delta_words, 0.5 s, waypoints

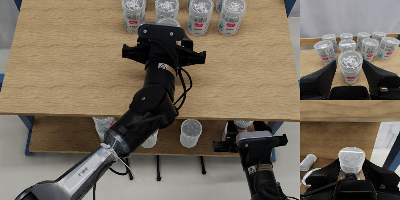R 217 800 363, -9 17 98, 100 1 9, 50. L 34 642 484, 9 34 94, 100 0 -10, 60. Camera 989, 0 89 46, 100 0 0

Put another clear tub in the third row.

R left 5 up 33 near 77 ccw 2 close 42 L left 10 up 17 near 79 tipnear 1 open 1
